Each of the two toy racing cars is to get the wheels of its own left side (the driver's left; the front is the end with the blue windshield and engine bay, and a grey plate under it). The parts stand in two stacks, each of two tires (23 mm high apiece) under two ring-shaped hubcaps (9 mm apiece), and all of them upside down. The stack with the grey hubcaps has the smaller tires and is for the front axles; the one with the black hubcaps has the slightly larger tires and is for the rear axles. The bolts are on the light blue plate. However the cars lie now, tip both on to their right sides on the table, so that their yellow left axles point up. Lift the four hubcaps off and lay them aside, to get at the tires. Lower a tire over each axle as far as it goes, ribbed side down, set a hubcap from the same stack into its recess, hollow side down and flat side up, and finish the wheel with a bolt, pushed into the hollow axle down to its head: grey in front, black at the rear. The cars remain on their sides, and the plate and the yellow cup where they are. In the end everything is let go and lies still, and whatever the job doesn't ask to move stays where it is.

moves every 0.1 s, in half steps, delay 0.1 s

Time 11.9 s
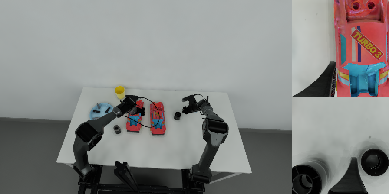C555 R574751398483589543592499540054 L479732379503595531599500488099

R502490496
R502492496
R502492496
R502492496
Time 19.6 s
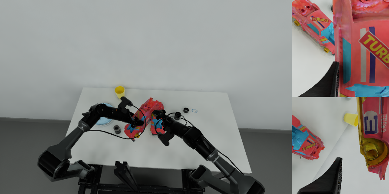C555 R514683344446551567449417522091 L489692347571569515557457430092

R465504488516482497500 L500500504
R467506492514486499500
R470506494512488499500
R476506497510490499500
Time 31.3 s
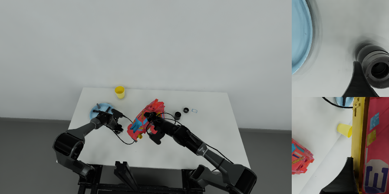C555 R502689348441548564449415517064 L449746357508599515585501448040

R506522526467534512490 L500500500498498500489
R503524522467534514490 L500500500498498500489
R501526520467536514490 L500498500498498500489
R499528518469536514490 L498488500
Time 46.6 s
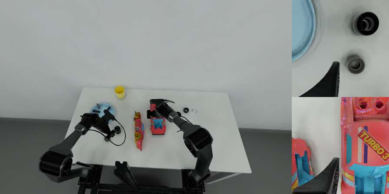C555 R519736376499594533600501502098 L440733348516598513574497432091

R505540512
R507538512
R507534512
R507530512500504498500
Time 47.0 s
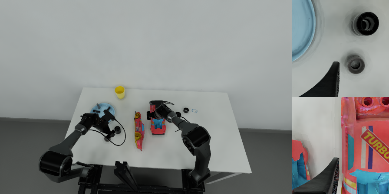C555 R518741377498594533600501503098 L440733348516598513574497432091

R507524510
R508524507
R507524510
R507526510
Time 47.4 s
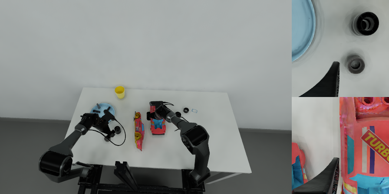C555 R519744377499595532600501501098 L440733348516598513574497432091

R506524508
R508518505
R508514505
R508512505
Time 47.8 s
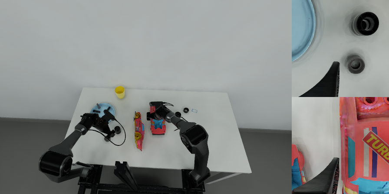C555 R518745378499595532600501501098 L440733348516598513574497432091

R508512505
R508512505
R506510504
R504506502
hold
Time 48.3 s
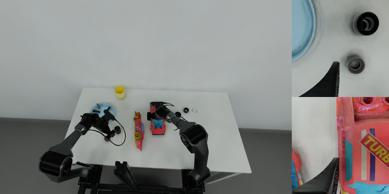C555 R519747378500594533600500501098 L440733348516598513574497432091

hold
hold
R500500500500500500482
R500500500500500500482
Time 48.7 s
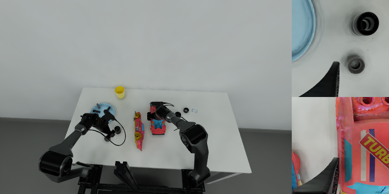C555 R520747378500594533600500501095 L440733348516598513574497432091

R500500500500500500489
R500500500500500500489
R500500500500500500489
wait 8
R500480500
R500458502
R500440500
R498422500502500502490
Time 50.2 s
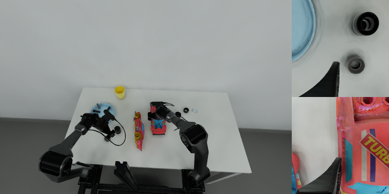C555 R520746378501595532600499501092 L440733348516598513574497432091

R496428502508494503490
R498444502512488501490
R502454498518478497490 L506496498
R508458494524470493490 L512494495502500498500
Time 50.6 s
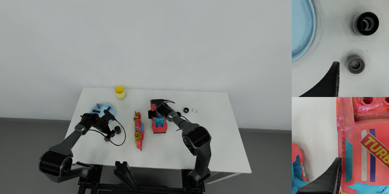C555 R521739378501594533600498504092 L440733348516598513574497432091

R510454495529462490490 L525486488502502498500
R506448498533456490490 L535480482504502496500
R504446500535456490490 L541474477504502494500
R504446498535456490490 L543472477504502494500
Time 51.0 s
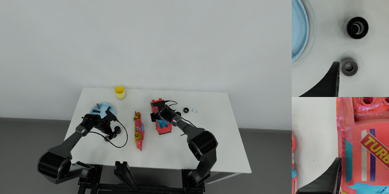C555 R524736376500591542598492518092 L443732347518597514572497431091

R502446498535456490490 L543472475504502494500
R502448496533456488490 L543470475504502494500
R502448496535456488490 L543466475504502494500
R504448496535456488490 L543464479501502492500
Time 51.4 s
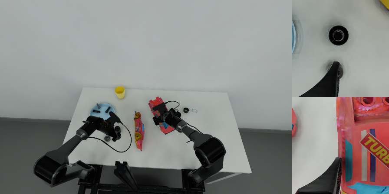C555 R527731373494583556589479540092 L451728342522596517571496429091

R504448496535456490490 L543462481501504492500
R504448494535458490490 L541462481501504492500
R501448492535458490490 L543460481501504492500
R500448492535458490490 L545460481501502490500
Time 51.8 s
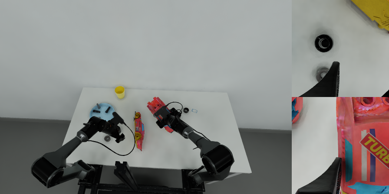C555 R529727371486575565576466555092 L458723339527595518568494427091

R497448490537458488490 L545460483501502490500
R497448488537458488490 L545458485499504490500
R495450486537460490490 L545458485499504490500
R493450486537458488490 L545458487497504490500
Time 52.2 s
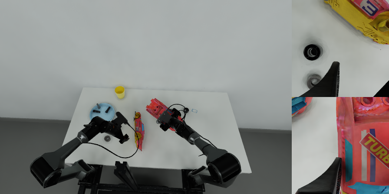C555 R531723368477566572560451564092 L466718337532593518566492425091

R491450485537458488490 L545460487497504490500
R491450483537458490490 L545460489495504490500
R489450479537460490490 L548464491495504490500
R486454475537460490490 L548464493493504490500
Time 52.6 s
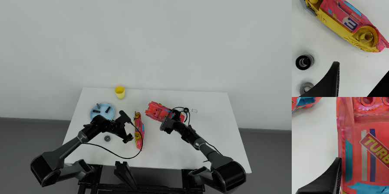C555 R531719365466556576540436565092 L473711336538591518563489423091

R486454473537462490490 L548466495494504492500
R486454473537462488490 L548466497494504492500
R484454471537462488490 L548466497496504492500
R484456471539460488490 L548466499496506492500
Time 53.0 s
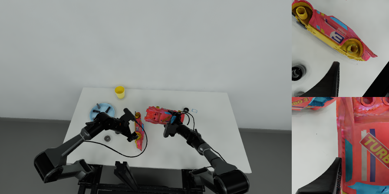C555 R531716361456548576524425561092 L479706336542589516561485422091

R484458469539460488490 L548466501494506492500
R482458467539462488490 L548468505494506492500
R482458463539462488490 L549470507494506492500
R482458463539462488490 L549470509496506492500
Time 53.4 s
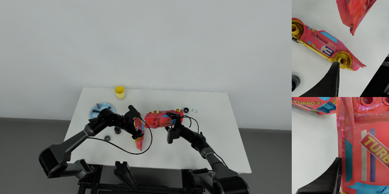C555 R529713355443538573503412548092 L488700337547587513557481420091

R484458463539462488490 L549470511496508492500
R484460461537462488490 L549470511496508492500
R486464467532470492490 L549474515496510494500
R488470475526476494490 L549474517498510494500
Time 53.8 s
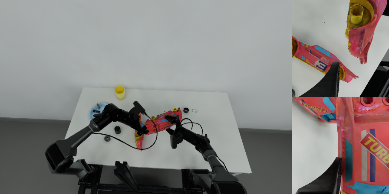C555 R528709349432532566487406531092 L496695339552585511554477419091

R491474487518486499490 L547476519498510494500
R494476494512494501490 L545480521498508494500
R496478498508498503490 L531486514498506494500
R496480500506500504490 L527492514498506496500
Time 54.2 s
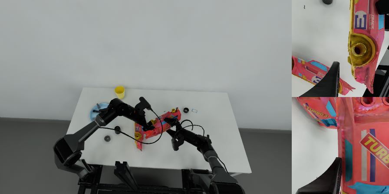C555 R527708347428529562482405524092 L503692343555583509550475417091

R496480500506500504490 L525496514498506496500
R496480502506500504490 L523496515
R496484502504498504490 L519504509
R498486502 L514508505
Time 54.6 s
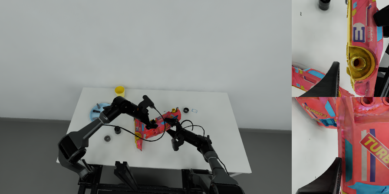C555 R527708346428529563482404523092 L507691345557582507547474416091

R498488502 L514510505
R500492504 L514510507
R502494504 L516510505
R502496504 L516508505
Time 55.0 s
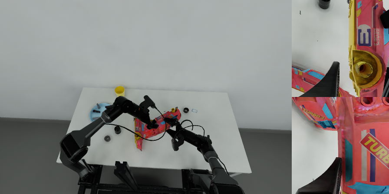C555 R526706346426527562482404521092 L508694345556582506548474416091

L514506503
L510504501
L506504502
L506504502
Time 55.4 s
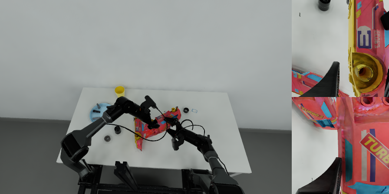C555 R526706346427527562483404521092 L510694346557582507547474416091

L506502502
L506504502
L504502502
hold
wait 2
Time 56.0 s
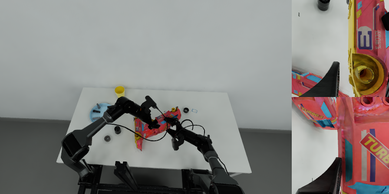C555 R526706346427527562483404521092 L510695346557582506547473416091

hold
L508508501
L516518501
L524528501502500498500
L526536498
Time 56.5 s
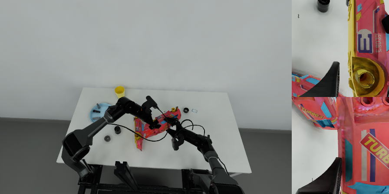C555 R526706346427527562483404521092 L512696346558581507547474416091

L522536499
L518532499
L514526497
L510522497
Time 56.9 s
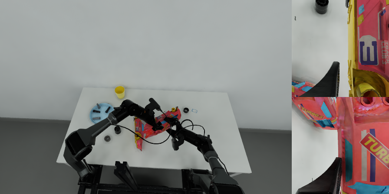C555 R526706346427527562483404521092 L515700346558581507547474415091

L510520497
L508520498
L508522498
L506518498
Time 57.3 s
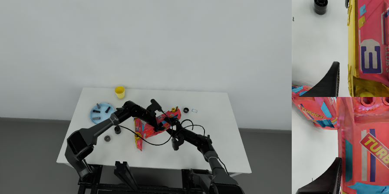C555 R526706346427527562483404521092 L518703346558581507547474415091

L502512496
L500508496
L498506496
L498506498
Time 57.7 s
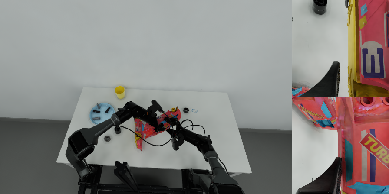C555 R526706346427527562483404521092 L518704346558581507546474415091

L498506498500500500460
L498506498500500500460
L498504498500500500472
L500498498500500500487
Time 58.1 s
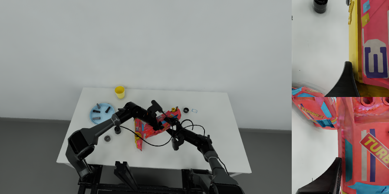C555 R526706346427527562483404521092 L518705346558581507547474416063

L500498498500500500487
L500498498500500500487
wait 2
R500500500500500500514
R500500500500500500508
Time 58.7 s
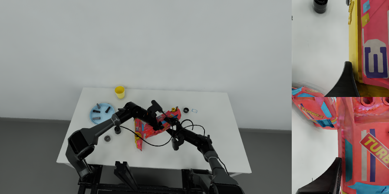C555 R526706347427527562483404521092 L518705346558581507547474416064

R500500500500500500506
hold
R514496493500502500500 L492486499
R525490486502504500500 L484474499
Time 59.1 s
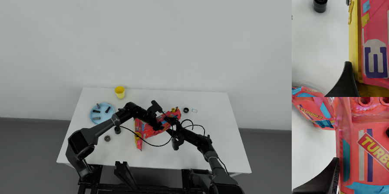C555 R527705347426526562484404521099 L518705346558581507547474416064

R542492473500508500467 L476472503502492502490
R552500463494512498466 L473472510502486506490
R545518479484518503480 L483496523505472510490
R534536498474524508500 L496522530507462514490
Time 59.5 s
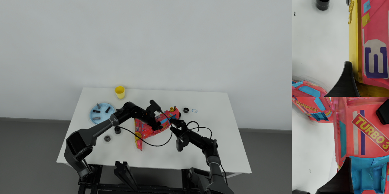C555 R534701344430523568488403521067 L516704346555583509551475418064

R527548520469530514500 L504512528508470507490
R530552536467536516500 L505504524508482501490
R531552542467540518500 L503494520506492498490
R531554544465540518500 L505490516506496496490
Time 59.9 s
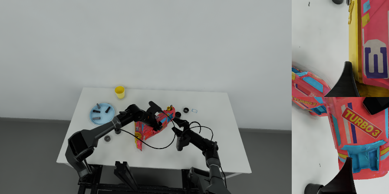C555 R537704347438526574500405533066 L515707347548586517563480425064

R533556544463540518500 L505490516506498496490
R531556542463540518500 L505490516506498496490
R531554540463540518500 L503490514
R530550538465540518500 L501492510
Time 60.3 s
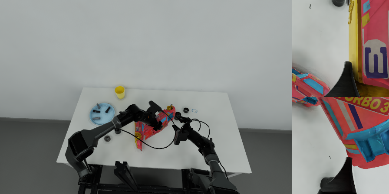C555 R541710354450532581520413546066 L515707348549585518563480425064

R530548538465540518500 L500494506
R530548536465540516500 L500496504
R528546534465540516500 L500496504
R528548532465538516500 L500496502
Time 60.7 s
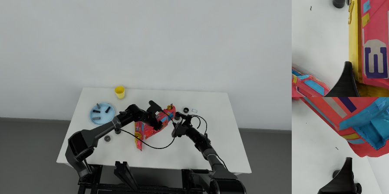C555 R545715361463541584541426554066 L516707348549585519563480425064

R526548530465538516500
R524548527465538516500
R522548525465538516500 L505520510502484506490
R521548523465538514500 L509544519505470512490
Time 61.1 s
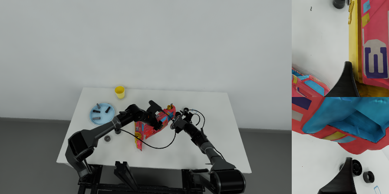C555 R548720367475550583560441554066 L516706349549585520564480426064

R519548523463538514500 L512564527507458516490
R517548521463538514500 L514576525507456516490
R517548519465538516500 L512578525509454515490
R515546517465536514500 L507578524511454513490
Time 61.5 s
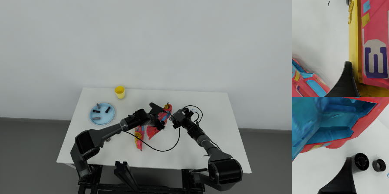C555 R551724373486562578577458547066 L517716353536588532580489441064

R515546515465536514500 L505578522511454513490
R513546513463536514500 L503580522513454513490
R513546511463534514500 L501580516511460511490
R511546509463532514500 L495580510511466511490
